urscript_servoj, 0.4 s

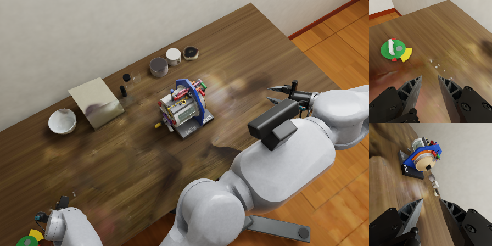R joints -26 22 -43 -117 -16 -24 -39, 246 -309 181, 84 46 -30, 48 -34 81, 33. L joints -37 23 59 -93 -113 22 32, 312 596 92, 44 30 -85, 73 -66 15, 33. Camera -34 286 1134, 35 -23 -91, -56 -83 0
servoj([-0.4583, 0.3794, -0.7469, -2.0496, -0.2800, -0.4263, -0.6802]) # right
rq_move(152) # right
servoj([-0.6434, 0.4026, 1.0359, -1.6217, -1.9796, 0.3900, 0.5667]) # left
rq_move(153) # left

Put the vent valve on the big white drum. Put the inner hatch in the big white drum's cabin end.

servoj([-0.5957, 0.4163, -0.7586, -1.9757, 0.4244, -0.7256, -0.4136]) # right
rq_move(150) # right
servoj([-1.0385, 0.3372, 1.5363, -1.2313, -1.9046, 0.1412, 0.4930]) # left
rq_move(149) # left
